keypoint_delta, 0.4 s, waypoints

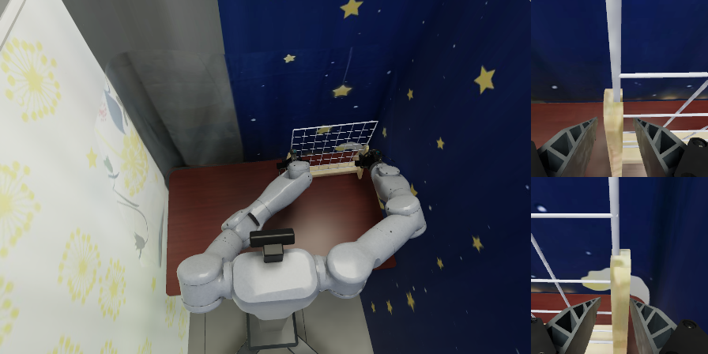R 449 1242 839, -13 50 86, 99 2 14, 28. L 104 1232 794, -10 68 72, 99 1 13, 33. Camera 1385, -1 87 50, 100 1 0

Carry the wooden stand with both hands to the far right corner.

R504498500498499499507499500 L501500498504501501495501500
